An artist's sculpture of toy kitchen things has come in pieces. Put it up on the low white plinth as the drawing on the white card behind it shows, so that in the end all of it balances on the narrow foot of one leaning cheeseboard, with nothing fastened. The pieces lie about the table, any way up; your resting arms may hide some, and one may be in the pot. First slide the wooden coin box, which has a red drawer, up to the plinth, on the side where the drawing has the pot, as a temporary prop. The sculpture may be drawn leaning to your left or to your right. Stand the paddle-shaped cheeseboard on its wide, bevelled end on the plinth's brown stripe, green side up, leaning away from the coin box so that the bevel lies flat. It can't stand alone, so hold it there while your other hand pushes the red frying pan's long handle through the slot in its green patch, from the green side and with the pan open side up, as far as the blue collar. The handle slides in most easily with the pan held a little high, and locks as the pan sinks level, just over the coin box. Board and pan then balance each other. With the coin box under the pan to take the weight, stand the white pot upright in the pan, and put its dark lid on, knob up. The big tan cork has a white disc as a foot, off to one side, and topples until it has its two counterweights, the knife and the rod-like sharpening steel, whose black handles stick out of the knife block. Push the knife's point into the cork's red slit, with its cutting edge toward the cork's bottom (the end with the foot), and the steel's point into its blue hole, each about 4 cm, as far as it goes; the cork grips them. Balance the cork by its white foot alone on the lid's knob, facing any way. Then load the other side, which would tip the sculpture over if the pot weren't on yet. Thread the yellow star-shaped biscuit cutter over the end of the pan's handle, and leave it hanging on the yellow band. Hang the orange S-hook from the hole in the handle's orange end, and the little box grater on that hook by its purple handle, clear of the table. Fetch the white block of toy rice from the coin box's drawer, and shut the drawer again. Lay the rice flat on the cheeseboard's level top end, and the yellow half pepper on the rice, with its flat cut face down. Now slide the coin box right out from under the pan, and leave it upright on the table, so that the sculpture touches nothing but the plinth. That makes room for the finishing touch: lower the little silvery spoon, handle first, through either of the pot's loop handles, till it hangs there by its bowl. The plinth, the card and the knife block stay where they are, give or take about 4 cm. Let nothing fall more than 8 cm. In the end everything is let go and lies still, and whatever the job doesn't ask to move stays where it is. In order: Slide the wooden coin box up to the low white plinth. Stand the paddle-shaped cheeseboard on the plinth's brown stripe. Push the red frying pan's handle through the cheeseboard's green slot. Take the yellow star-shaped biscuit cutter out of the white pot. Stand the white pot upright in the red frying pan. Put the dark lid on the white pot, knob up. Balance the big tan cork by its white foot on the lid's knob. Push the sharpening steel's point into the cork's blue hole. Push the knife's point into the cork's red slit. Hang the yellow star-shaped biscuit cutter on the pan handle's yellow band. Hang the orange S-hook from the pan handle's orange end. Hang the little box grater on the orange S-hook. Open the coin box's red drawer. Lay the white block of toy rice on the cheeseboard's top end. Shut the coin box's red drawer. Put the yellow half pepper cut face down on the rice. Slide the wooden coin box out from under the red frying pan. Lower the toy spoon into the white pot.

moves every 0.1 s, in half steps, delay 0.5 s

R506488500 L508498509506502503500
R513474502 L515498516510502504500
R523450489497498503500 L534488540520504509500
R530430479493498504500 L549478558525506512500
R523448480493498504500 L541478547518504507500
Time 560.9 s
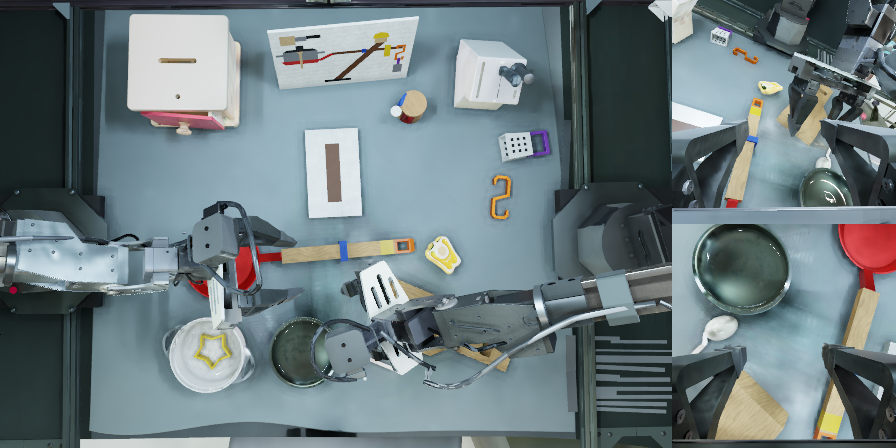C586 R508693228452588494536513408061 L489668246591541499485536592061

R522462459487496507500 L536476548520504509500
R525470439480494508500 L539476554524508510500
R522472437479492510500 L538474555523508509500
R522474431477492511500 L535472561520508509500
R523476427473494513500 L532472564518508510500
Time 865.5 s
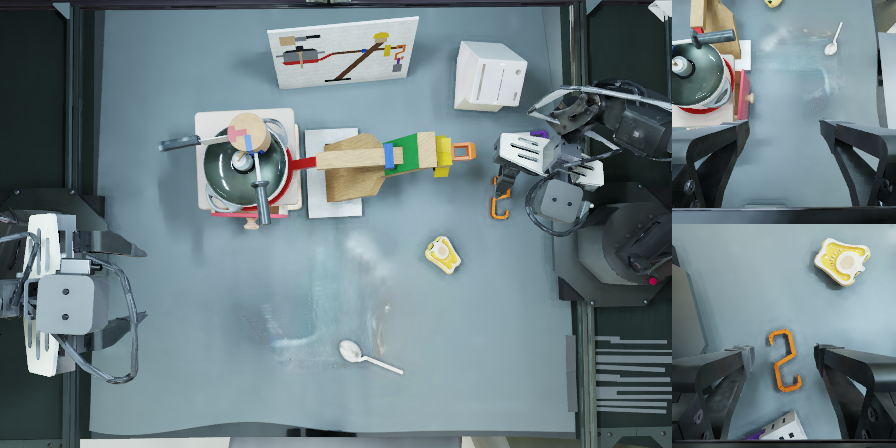C586 R572698270486587454597502474048 L447643242558581500500501600060

R504520493504488496500
R503520492506488497500
R504516493504490499500
R506512494501494499500
R507510496
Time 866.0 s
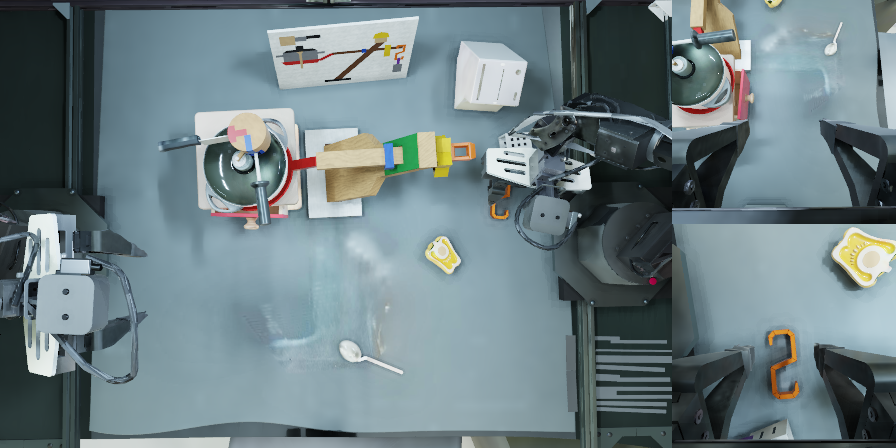C586 R572702269493590457599500485048 L447643242558581500500501600060

R506506497
R506504494
R506504497
R504504496
R504504496
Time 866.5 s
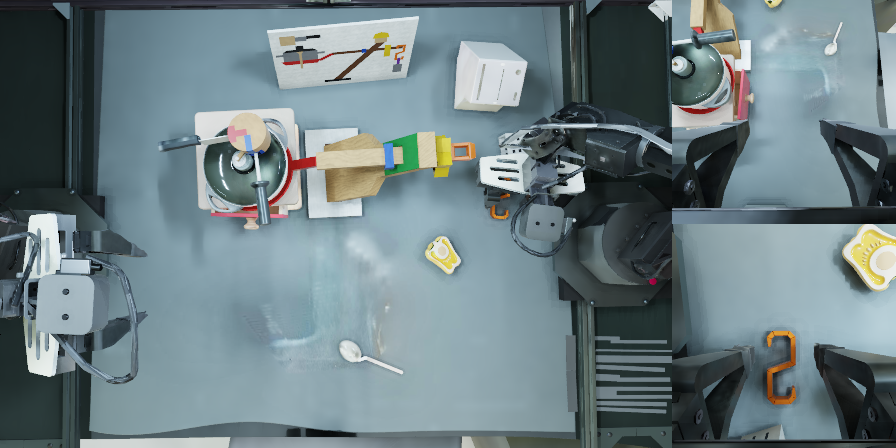C586 R572705268496591460600500490048 L447643242558581500500501600060

R504502496
R506502497
R506502497
R504502496
R506502497
R506502497
R504502496
R506502497
R507508493
R509514489
R507522484
R507524484
R504522487
R504516490
R504514490
R506516489497498497500
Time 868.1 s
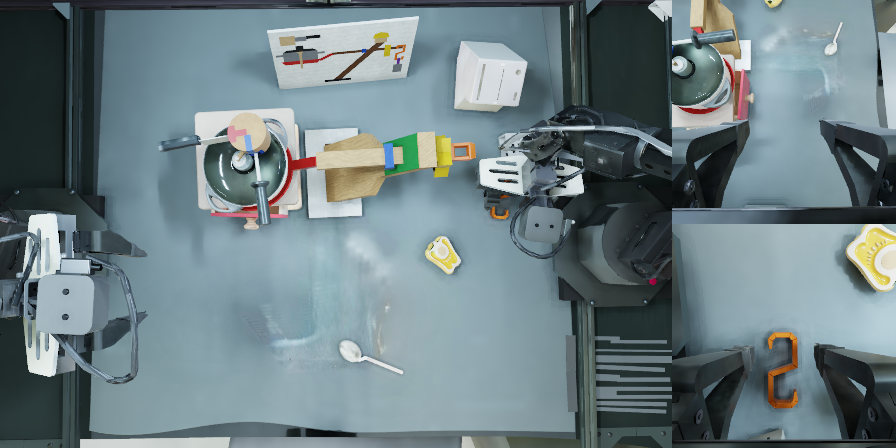C586 R572707267496592460600500490048 L447643242558581500500501600060

R506516489
R506512492
R507508493
R504504496
R503502497
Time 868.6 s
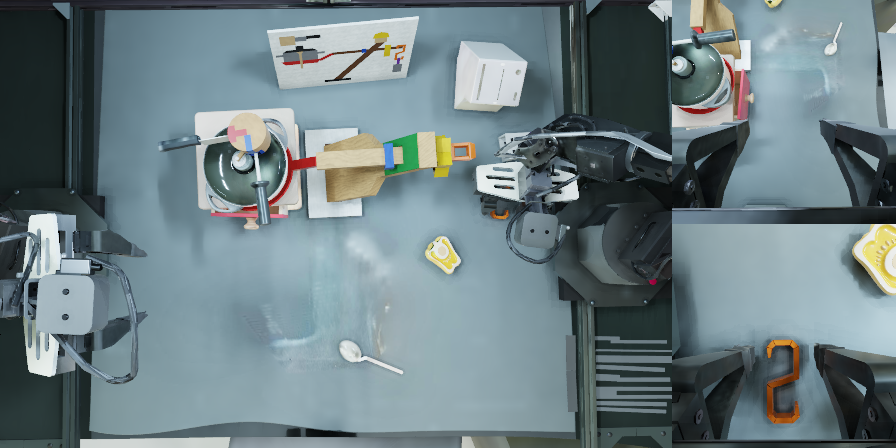C586 R572710266497591460600499491048 L447643242558581500500501600060

R503502497
R504502496
R503502497
R504502496
R504502496
